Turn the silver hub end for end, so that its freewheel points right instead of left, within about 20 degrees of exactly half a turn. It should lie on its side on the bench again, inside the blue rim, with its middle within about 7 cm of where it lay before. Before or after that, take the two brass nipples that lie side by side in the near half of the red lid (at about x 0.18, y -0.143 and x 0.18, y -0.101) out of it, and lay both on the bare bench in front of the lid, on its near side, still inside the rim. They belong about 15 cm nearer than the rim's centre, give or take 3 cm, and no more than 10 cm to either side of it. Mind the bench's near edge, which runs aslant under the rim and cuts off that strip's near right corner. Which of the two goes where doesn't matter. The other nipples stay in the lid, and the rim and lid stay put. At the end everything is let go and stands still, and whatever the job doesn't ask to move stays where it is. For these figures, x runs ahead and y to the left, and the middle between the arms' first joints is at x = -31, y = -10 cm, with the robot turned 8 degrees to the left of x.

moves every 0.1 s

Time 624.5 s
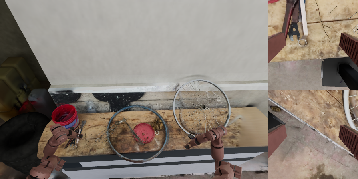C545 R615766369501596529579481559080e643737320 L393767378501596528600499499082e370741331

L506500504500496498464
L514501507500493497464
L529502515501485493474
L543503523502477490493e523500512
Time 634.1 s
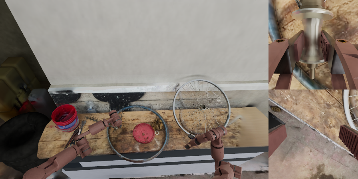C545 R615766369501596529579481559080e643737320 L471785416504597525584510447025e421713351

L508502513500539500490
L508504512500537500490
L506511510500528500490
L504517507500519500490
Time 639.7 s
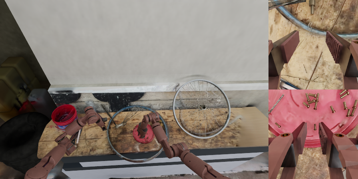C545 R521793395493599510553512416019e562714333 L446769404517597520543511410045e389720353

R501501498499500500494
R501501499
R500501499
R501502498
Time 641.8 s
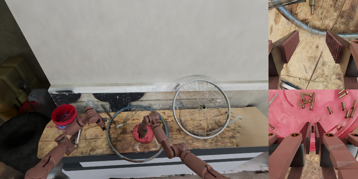C545 R521796395493599510553512416005e563715333 L446769404517597520543511410045e389720353

R500502500500500500494
hold
R500500500
R500499500
R500492500
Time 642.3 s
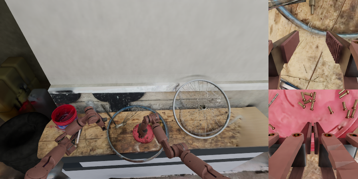C545 R521796396493599510553513416004e563715333 L446769404517597520543511410045e389720353

R500485500
R500482501
R500483501
R499491501
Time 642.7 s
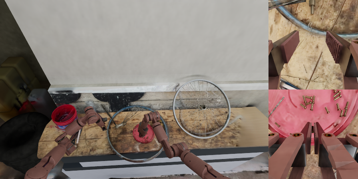C545 R522791395493599509552512416004e563714333 L446769404517597520543511410045e389720353

R499498501
hold
hold
R498500492
R496500485
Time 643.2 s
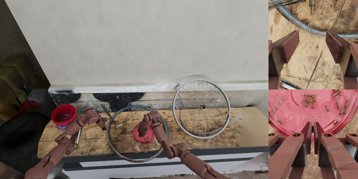C545 R521789395493599511552513416004e562715332 L446769404517597520543511410045e389720353

R492500472
R489501459
R490508464
R493513473
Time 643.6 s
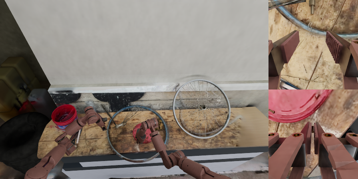C545 R516791379492599510553513416004e560726322 L446769404517597520543511410045e389720353

R496514485
R499512496e506504501
R500509499500500499516e507502504
R502505501500500499516
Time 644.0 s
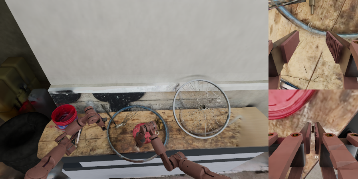C545 R516796376494599509553511416011e562730320 L446769404517597520543511410045e389720353

R501503500499500500513
hold
hold
hold
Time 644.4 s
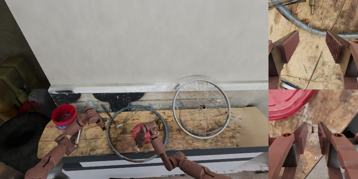C545 R516796376494599509553511416018e562729321 L446769404517597520543511410045e389720353

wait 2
R500495500
R500490500
R503485504500496500500
R506481508500493499500
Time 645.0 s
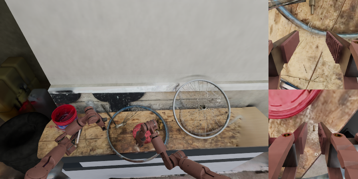C545 R517791377493599509556511418018e563727323 L446769404517597520543511410045e389720353

R516487520500484497500
R525494530499474496500
R529500533498473496500
R529502535498472496500
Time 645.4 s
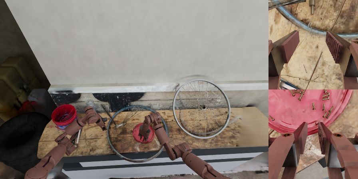C545 R528790388497600504584505446018e567719333 L446769404517597520543511410045e389720353

R521508524499481496500
R512513512499491498500
R505511505499495499500
R502507501
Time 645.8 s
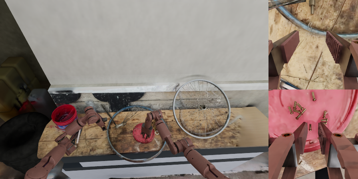C545 R532794393499600502591502458018e569712338 L446769404517597520543511410045e389720353

R500503500
hold
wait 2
R499500500500500500493
R498500501501500501493
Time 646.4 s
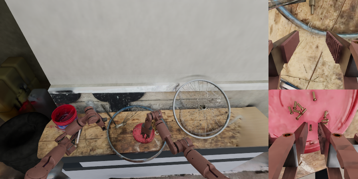C545 R532794394498600503591503458015e569712338 L446769404517597520543511410045e389720353

R498501501501501501495
R498501501
R497501500
R498500501
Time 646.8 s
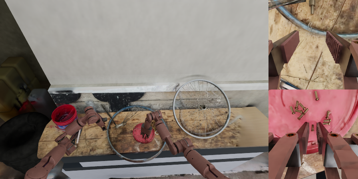C545 R531795394498600503591503458012e569712337 L446769404517597520543511410045e389720353

R499500501
R499502500
R500502500e501505498
R500502500e501505499
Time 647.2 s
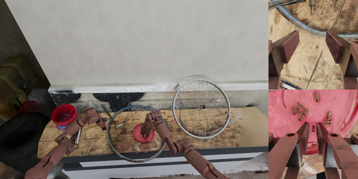C545 R531795394498600504590503457012e569712338 L446769404517597520543511410045e389720353

R499503499
R500502500
R500502500
R500502500
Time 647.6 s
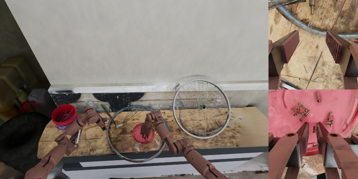C545 R531796395498600504590504457012e569712337 L446769404517597520543511410045e389720353

R500503500
R499503500
R500500500
R500500500
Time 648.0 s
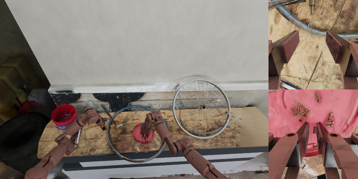C545 R531796395497600504590504457012e569711338 L446769404517597520543511410045e389720353

hold
R500499500
R500498500
R500498500
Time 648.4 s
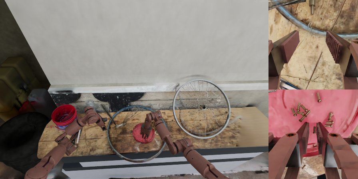C545 R531796395498600504590504457012e568711338 L446769404517597520543511410045e389720353

hold
hold
hold
R500501500500500500487
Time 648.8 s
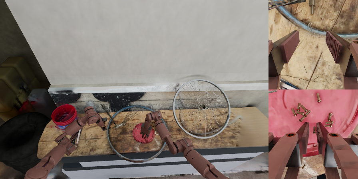C545 R531796395498600504590504457008e568711338 L446769404517597520543511410045e389720353

R500501500500500500487
R500501500500500500495
hold
R500500500
R500499499
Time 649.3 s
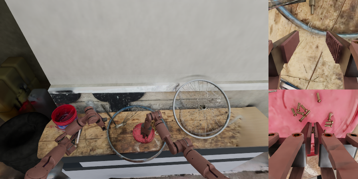C545 R531796395498600504590504457004e569711338 L446769404517597520543511410045e389720353

R500492499
R500485500
R499484501
R500484501
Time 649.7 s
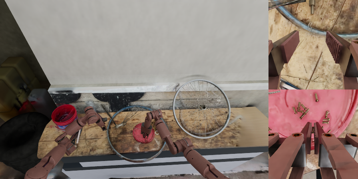C545 R531791394498600503591503458004e569711338 L446769404517597520543511410045e389720353

R500491501
R500498501
hold
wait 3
R497500493
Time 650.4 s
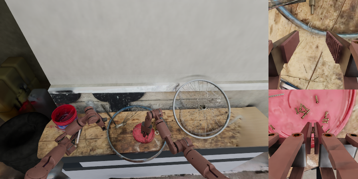C545 R531789394498600504590504457004e569712337 L446769404517597520543511410045e389720353

R495500485
R490502469
R486502457
R487507464
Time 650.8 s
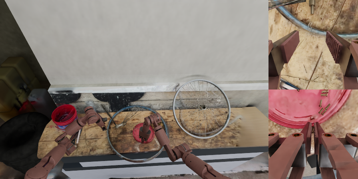C545 R527789383498600504590503457004e568722331 L446769404517597520543511410045e389720353

R490513471
R495514484
R499514495
R501510499500500500516
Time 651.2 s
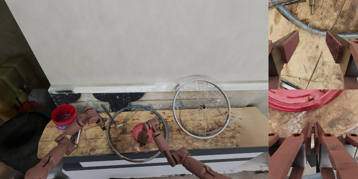C545 R524795375497600504591504458005e568728326 L446769404517597520543511410045e389720353

R500505499500500500516
R500502499500500500513
hold
hold
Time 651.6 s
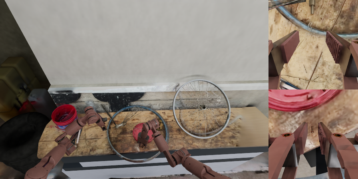C545 R524796375497600504591504458018e568729326 L446769404517597520543511410045e389720353

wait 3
R500492500
R500484500
R508468498
R516454498
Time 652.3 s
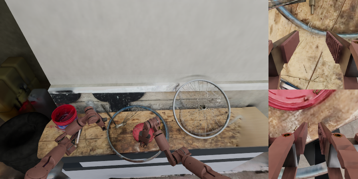C545 R527786374498600503590503457018e569728327 L446769404517597520543511410045e389720353

R533457496
R548464492
R553477492
R555488491
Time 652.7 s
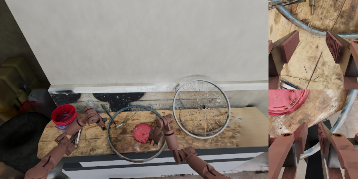C545 R546772369498600504591504458018e579731331 L446769404517597520543511410045e389720353

R540495493
R526497496
R512499498
R502500500
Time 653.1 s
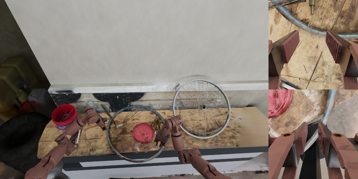C545 R556771367498600504590504457018e587734332 L446769404517597520543511410045e389720353

hold
hold
hold
hold
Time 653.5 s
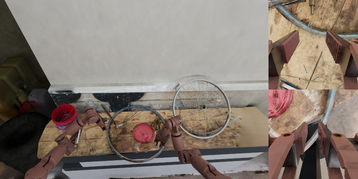C545 R556771367498600504590504457018e587734332 L446769404517597520543511410045e389720353

hold
hold
hold
hold
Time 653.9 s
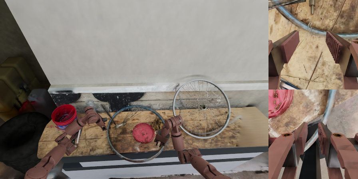C545 R556771367498600504590504457018e587734332 L446769404517597520543511410045e389720353

hold
hold
hold
hold
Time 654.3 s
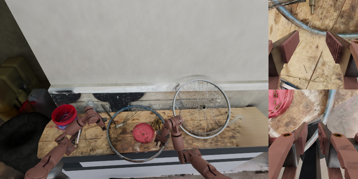C545 R556771367498600504590504457018e587734332 L446769404517597520543511410045e389720353

done
